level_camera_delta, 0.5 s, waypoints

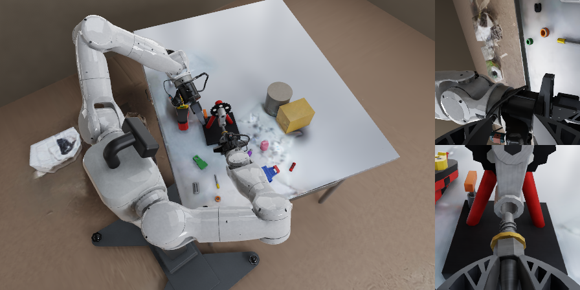R 40 1090 670, -18 51 84, 97 -5 24, 14. L -60 933 654, 43 50 -76, -3 84 53, 42. Camera 1199, 0 86 51, 100 0 0

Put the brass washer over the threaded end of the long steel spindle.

R500499507500500500486 L500500500500500500501
